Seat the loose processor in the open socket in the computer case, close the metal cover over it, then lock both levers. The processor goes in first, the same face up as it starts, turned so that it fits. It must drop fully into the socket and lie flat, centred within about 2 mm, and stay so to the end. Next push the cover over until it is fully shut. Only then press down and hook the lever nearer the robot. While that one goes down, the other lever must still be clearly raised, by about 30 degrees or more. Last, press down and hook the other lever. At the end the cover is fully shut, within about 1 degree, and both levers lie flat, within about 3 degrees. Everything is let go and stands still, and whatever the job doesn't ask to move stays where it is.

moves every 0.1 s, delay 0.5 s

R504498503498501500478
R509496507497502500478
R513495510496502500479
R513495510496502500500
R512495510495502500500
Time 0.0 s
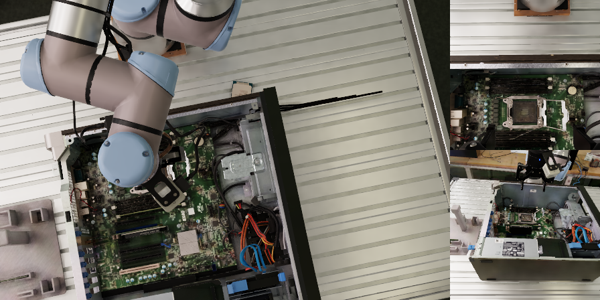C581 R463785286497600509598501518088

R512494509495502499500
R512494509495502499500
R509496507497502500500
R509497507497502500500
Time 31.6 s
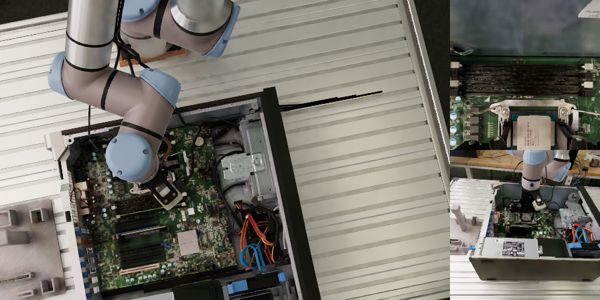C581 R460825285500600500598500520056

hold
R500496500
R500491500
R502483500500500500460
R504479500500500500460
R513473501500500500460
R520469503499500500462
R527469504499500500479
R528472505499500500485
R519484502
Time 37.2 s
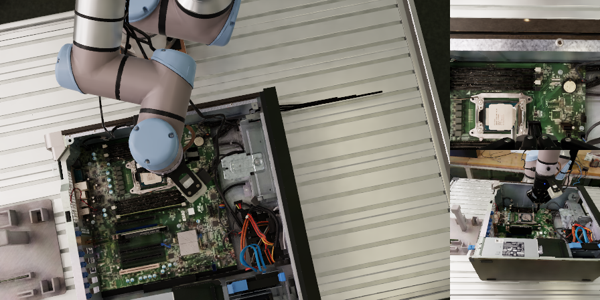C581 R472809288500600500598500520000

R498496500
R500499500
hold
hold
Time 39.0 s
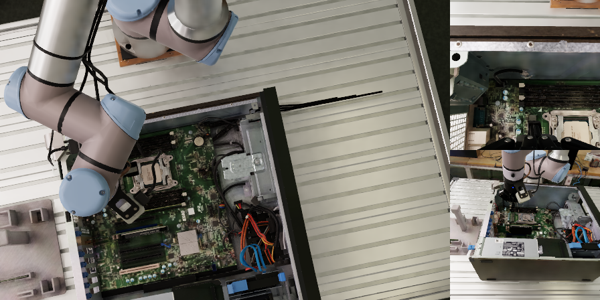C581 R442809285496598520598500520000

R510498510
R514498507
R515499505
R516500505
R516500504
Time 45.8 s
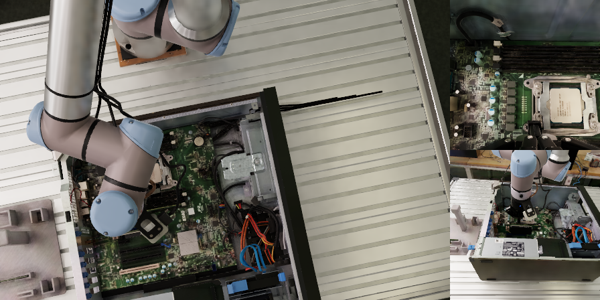C581 R452823275496598517598500520000

R512474489
R515473485
R511482490
R504492495
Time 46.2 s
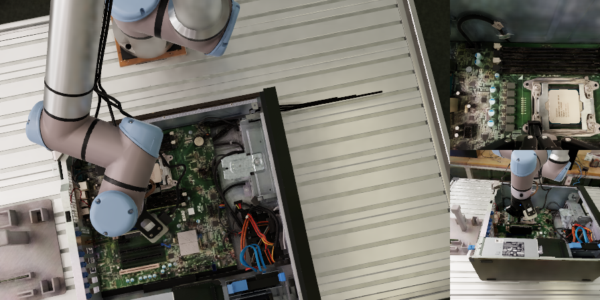C581 R452821276497598518598500520000

hold
hold
hold
hold
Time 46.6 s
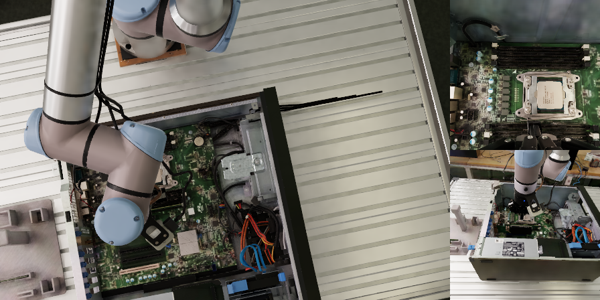C581 R455814272496598518598500520000

R506490502495500499540
R512480505491500498540
R520469507489500498540
R523467508489500498540
R524468508491500498540
R521471507493500498540
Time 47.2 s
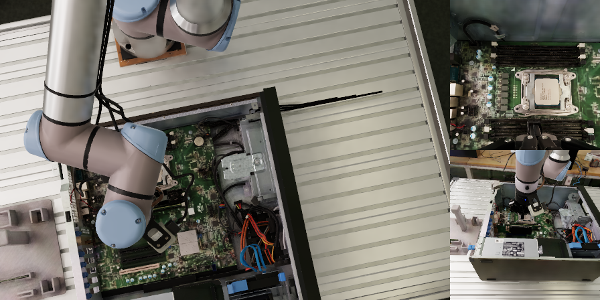C581 R456812271496598518598500520000

R512483504497500499532
R505492501499500500519
R500500500500500500506
hold
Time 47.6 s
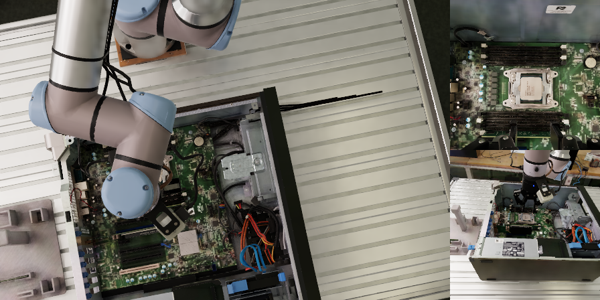C581 R463801273499600504598500520048

hold
hold
hold
hold
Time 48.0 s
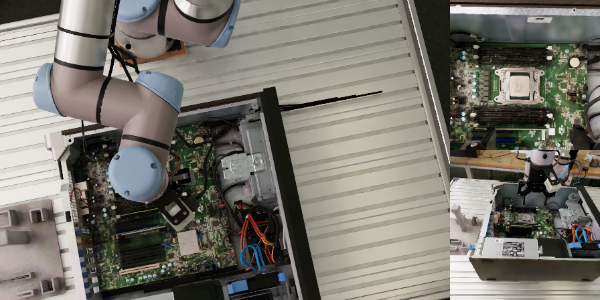C581 R467795275500600500598500520087

hold
hold
hold
hold
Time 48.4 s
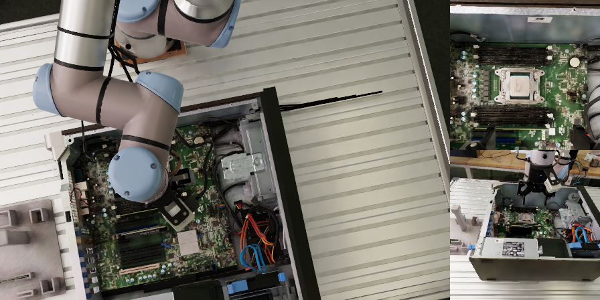C581 R467795275500600500598500520087

hold
hold
hold
hold
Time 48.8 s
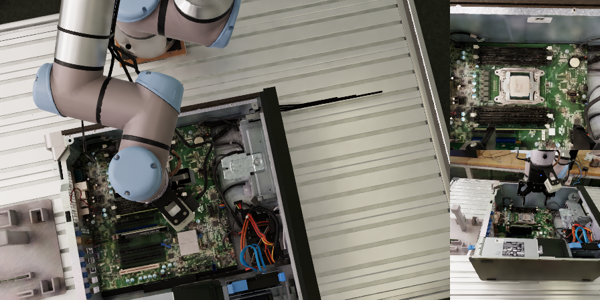C581 R467795275500600500598500520087

hold
hold
hold
hold
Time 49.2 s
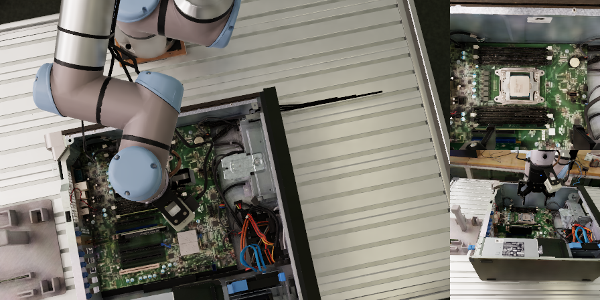C581 R467795275500600500598500520087

done
